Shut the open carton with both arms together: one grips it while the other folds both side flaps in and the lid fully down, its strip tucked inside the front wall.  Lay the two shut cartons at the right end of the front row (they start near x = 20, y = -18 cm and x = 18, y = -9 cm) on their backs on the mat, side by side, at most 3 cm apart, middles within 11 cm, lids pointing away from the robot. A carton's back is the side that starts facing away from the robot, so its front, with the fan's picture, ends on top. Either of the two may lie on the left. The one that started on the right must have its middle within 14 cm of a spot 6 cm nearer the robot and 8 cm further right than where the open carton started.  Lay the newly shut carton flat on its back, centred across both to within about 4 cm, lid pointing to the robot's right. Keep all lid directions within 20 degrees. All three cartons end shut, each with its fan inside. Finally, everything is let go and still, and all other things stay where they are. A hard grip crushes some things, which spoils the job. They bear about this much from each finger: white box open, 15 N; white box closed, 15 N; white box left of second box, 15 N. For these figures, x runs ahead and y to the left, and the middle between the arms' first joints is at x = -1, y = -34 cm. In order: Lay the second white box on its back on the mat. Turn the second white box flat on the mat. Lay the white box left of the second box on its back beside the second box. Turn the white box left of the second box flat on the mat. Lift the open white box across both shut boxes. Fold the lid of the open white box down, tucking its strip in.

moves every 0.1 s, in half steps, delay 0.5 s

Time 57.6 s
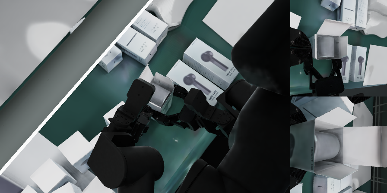C572 R510791338425550544550500586071e615724364 L504763324529582549586500449000e502711214

L517484529
L516462532
L522444543
L526442545
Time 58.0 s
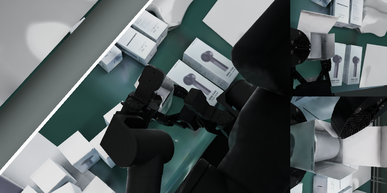C572 R510791338425550544550499586071e615724364 L511767335529582549586500449000e502717225

L531462554
L533486557
L525518539
L512536521
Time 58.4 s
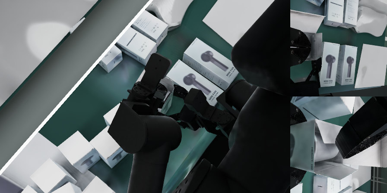C572 R510791338425550544550499586071e615724364 L514762341529582549586499449000e500719235

L495540491
L486534471e525506455
L475530461e521502449
L480526461
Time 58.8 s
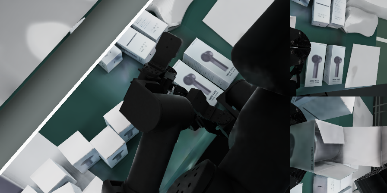C572 R510791338425550544550499586071e615724364 L520758351529582550586500449000e499721245

L480518465
L482512469
L488484479505500497500
L492458486509500495500
